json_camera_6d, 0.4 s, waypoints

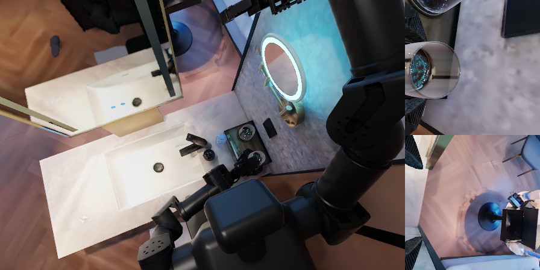R 98 -357 590, -30 -25 92, 86 -49 14, 95. L 300 123 1087, 68 -27 68, 52 83 -20, 77. Camera 1207, 0 -23 -97
{"right": {"position": [0.098, -0.357, 0.590], "rotation": [-0.419, -0.833, -0.362, 0.857, -0.494, 0.145], "gripper": 0.095}, "left": {"position": [0.300, 0.123, 1.087], "rotation": [0.512, -0.490, -0.705, 0.521, 0.830, -0.198], "gripper": 0.077}}

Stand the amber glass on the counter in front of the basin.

{"right": {"position": [0.098, -0.357, 0.590], "rotation": [-0.419, -0.833, -0.362, 0.857, -0.494, 0.145], "gripper": 0.095}, "left": {"position": [0.300, 0.116, 1.059], "rotation": [0.510, -0.490, -0.707, 0.522, 0.830, -0.199], "gripper": 0.055}}
